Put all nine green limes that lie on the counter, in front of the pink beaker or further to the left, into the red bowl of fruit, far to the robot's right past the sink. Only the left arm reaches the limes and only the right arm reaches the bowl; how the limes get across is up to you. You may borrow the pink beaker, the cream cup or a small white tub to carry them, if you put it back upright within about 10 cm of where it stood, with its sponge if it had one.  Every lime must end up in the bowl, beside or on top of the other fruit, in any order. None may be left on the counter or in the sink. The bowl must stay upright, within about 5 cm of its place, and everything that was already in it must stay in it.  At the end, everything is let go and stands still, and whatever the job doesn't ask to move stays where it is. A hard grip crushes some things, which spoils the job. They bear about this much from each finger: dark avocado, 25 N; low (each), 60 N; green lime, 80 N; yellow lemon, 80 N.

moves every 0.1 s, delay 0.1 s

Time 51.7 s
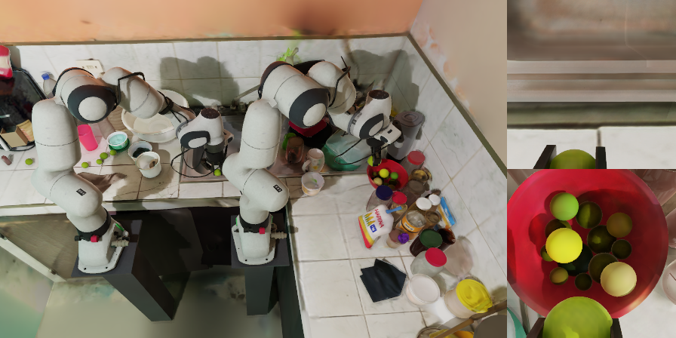C551 R627756463525597495486499401044e521630418 L456782469501600499600499503029e375639430

L527504494
L523503494
L520503494
L518502494
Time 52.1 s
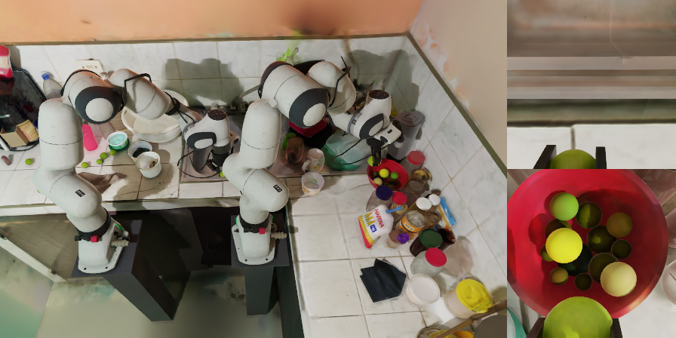C551 R627756463525597495486499401044e521630418 L462783468501600499600499503029e378642432

L518502494
L518501494
L517501494
L514501494
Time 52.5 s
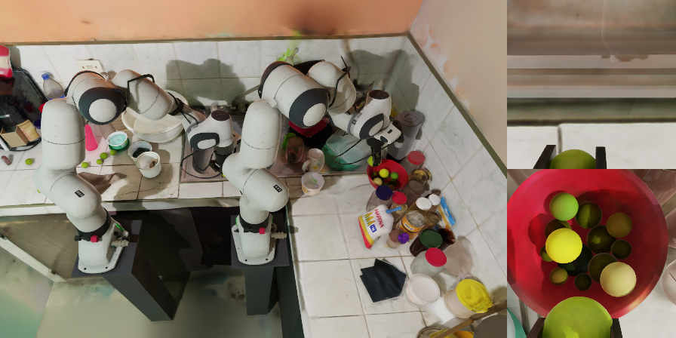C551 R627756463525597495486499401044e521630418 L464783468501600499600499503029e379643433

L511501494
L509500494
L508500495
L507499495
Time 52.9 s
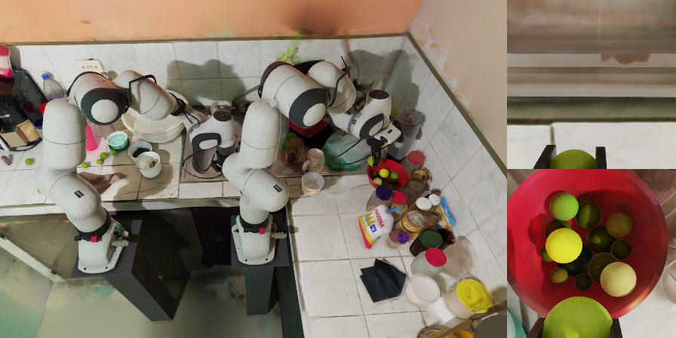C551 R627756463525597495486499401044e521630418 L466784467500600499600500504029e381644433

L505499497
L502500499
hold
hold
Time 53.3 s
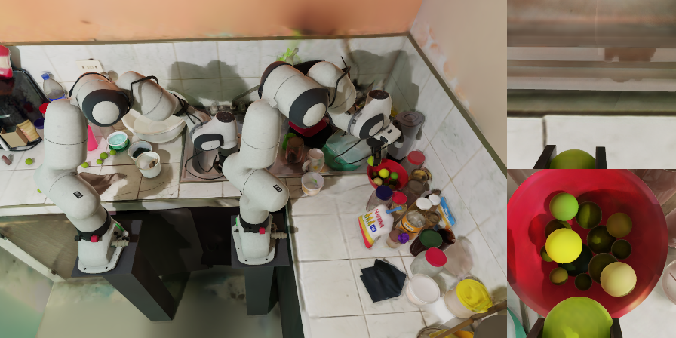C551 R627756463525597495486499401044e521630418 L467783466500600499600500505029e382644432

hold
hold
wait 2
R509503496500503500490 L499505498
R518506493500506500490 L499510497
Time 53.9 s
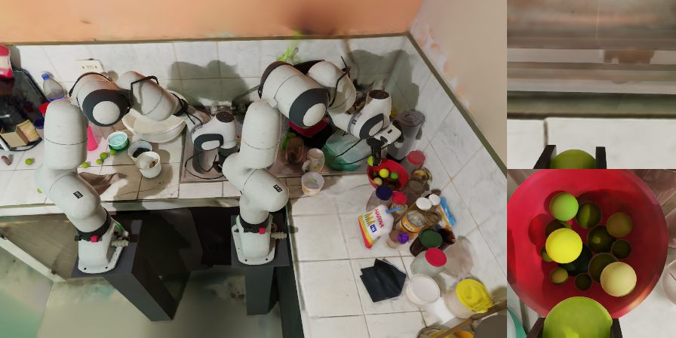C551 R627755463525597495485499401044e522630419 L467784467500600499600500505029e382644433

R527510491500509500490 L499514496
R532513490500511500490 L499517495
R534515489500512500490 L501519496
R535515489500512500490 L501519497
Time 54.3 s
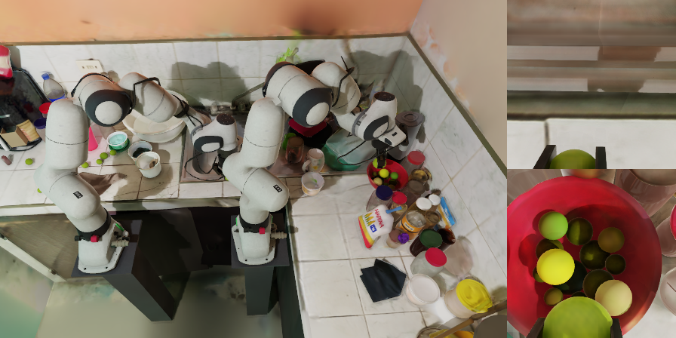C551 R635758460525597493475500403044e526632422 L466788466499600498600501505029e383646434

R534515489500512500490 L501518498
R534514489500512501490 L502517499
R532516489499511501490 L502513500
R531517488499511501490 L503511500
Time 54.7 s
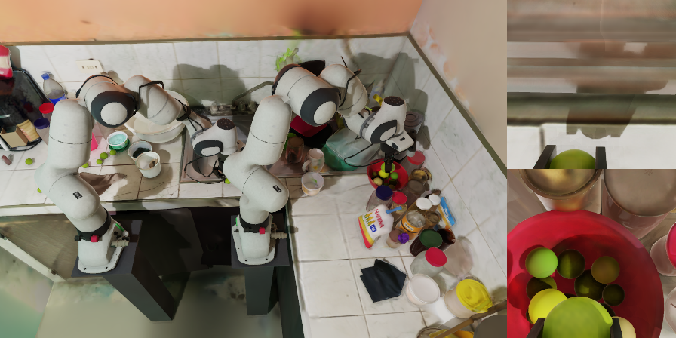C551 R644762457525596491464500407044e532637427 L466793465498600498600502505029e385648435

R528521489499512501490 L503507501
R526524490500512501490 L504505501
R520528492500512502490 L504503501
R514531493500512502490 L504501501
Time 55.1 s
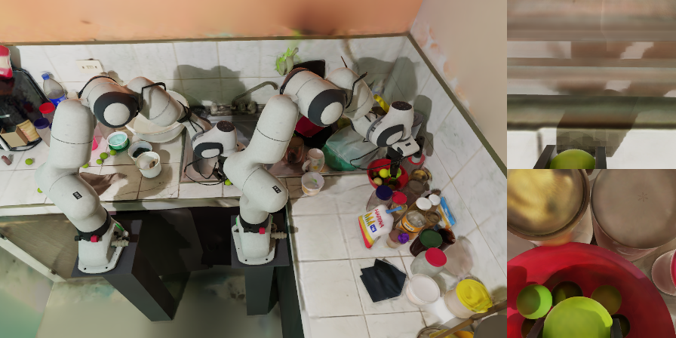C551 R652768455524596488453501412044e539643431 L466795465498600498600502505029e386649436

R509530495499509501490 L503501501
R505527496499505501490 L503501501
R504519498 L502501500
R503513499
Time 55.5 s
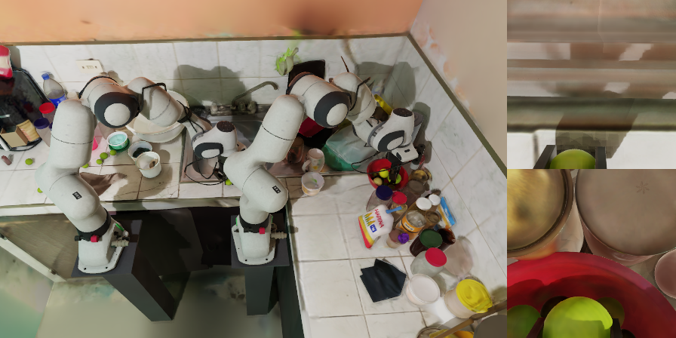C551 R653777454522596485447499415044e543648435 L467795465500600499600501505029e386650436

R503507499
R502504499
R502502499501501500520 L499500500500501500536
R501502499501501500520 L499499500500501500536
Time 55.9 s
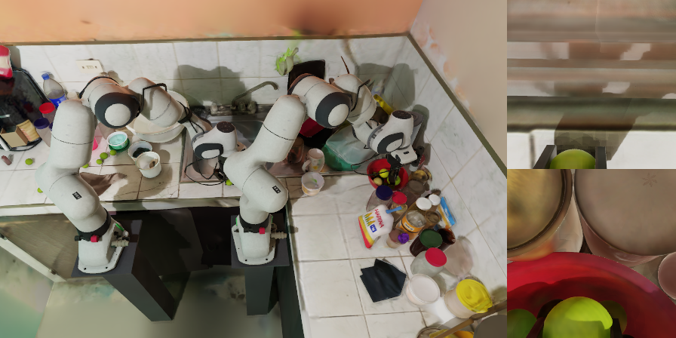C551 R653779454522596485447499415044e544649436 L467795465500600499600500505029e386650436

R501502499501501500520 L499499500500501500536
R501502499501500500514 L499499499500501500528
R501502499 L499499499500501500517
R501502499 L499499499500501500505
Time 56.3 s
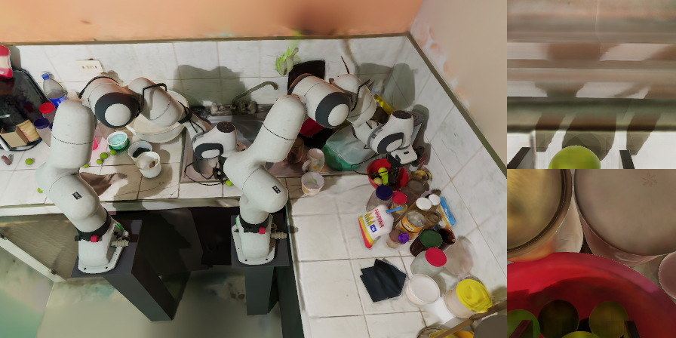C551 R654779454522596485446499416064e544649436 L467795465500600499600500505065e386650436

R500502499
hold
hold
hold
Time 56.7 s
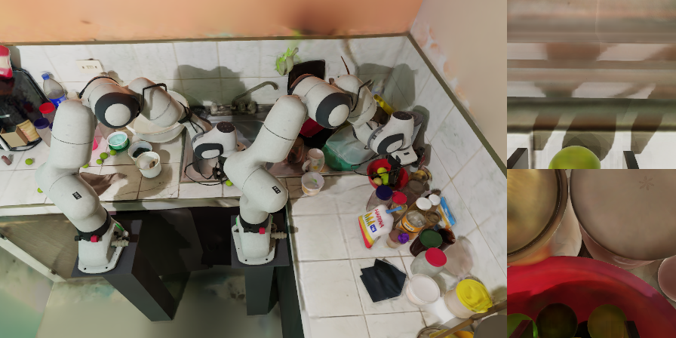C551 R654779453522596485446499416064e544649435 L467795465500600499600500505066e386650436

hold
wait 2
R500487499 L499488500
R500476499 L499476500
R493470499 L489465502
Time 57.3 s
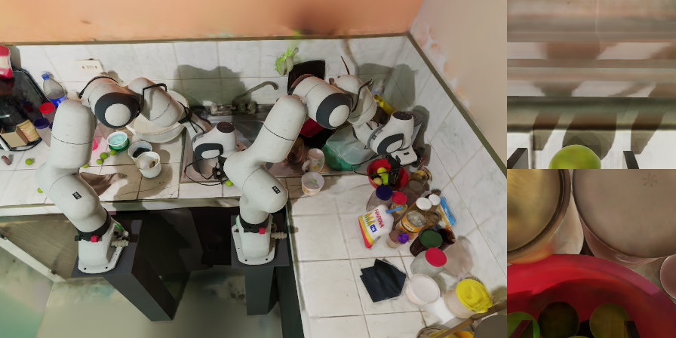C551 R655778454523596486446500416064e544649435 L467794465500600500600500504066e385648435

R484467498 L477458503
R475467496 L466456502
R467473495498500503500 L458458502498498501500
R462480494498500503500 L454461500497498501500
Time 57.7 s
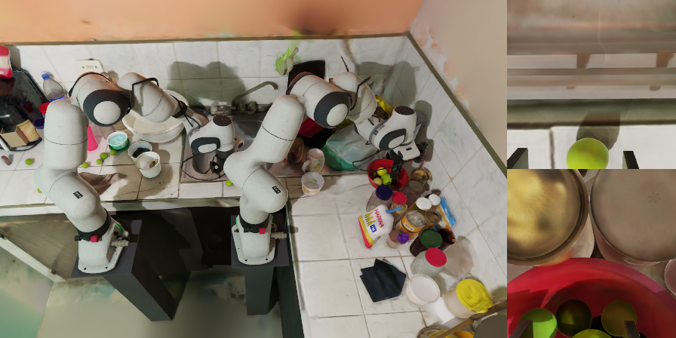C551 R654771456523597488446502416064e541646433 L462784468501600502600499503066e379642431

R459485493498500503500 L453463499497498501500
R465489491497500502500 L464472497497498501500
R465490491497500502500 L464473497
R466490491496499502500 L464473496497499500500
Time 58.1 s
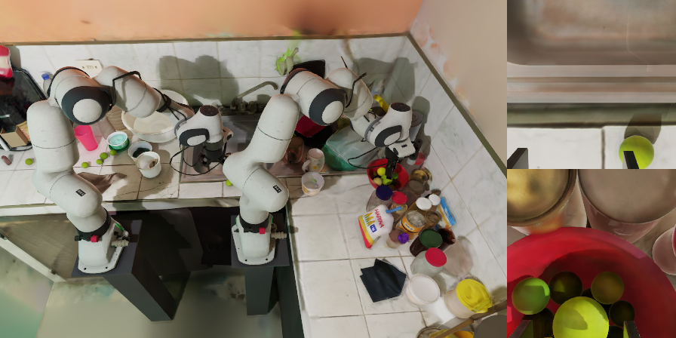C551 R647770457521597488447501415064e537642432 L451775470500600502600500503066e371635425

R464490491496499502500 L460470498497499500500
R468490491497499501500 L465473498
R465490491497498502500 L463471499
R463490491496497502500 L463470498
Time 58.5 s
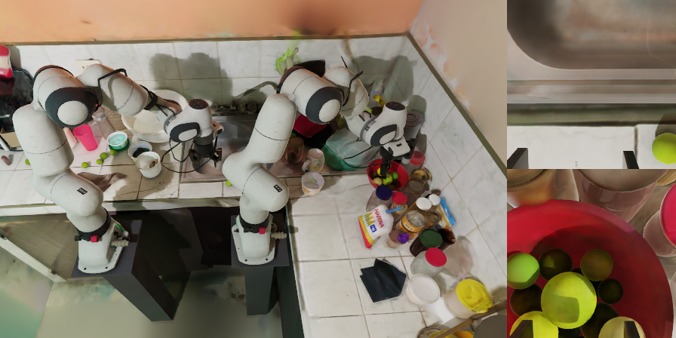C551 R641770458519597488449500414064e534640431 L441769472499600501600500503066e365630417

R460490491496496502500 L460468498
R464490492496496502500 L466472498
R458490493496494503500 L464473499
R452491493496492504500 L462473499
